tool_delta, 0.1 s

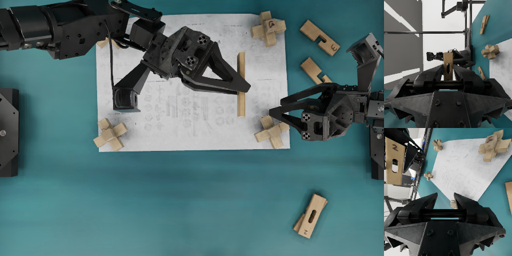R 161 568 52, -81 57 14, 58 71 40, 48. L 66 465 72, 86 0 -50, 0 100 0, 27. Camera 698, 0 100 2, 100 0 0

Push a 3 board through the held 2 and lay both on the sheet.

R494587477457478469501 L500500500500500500473
